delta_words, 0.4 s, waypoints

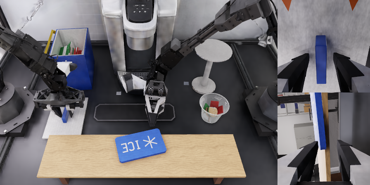R 41 577 414, -16 21 -96, 3 98 21, 25. L -253 634 483, 0 100 0, 100 0 0, 32. Camera 668, -1 74 68, 100 1 0

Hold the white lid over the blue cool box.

R right 1 up 11 near 5 tipaway 2 cw 2 tipright 2 open 1 L right 0 close 32
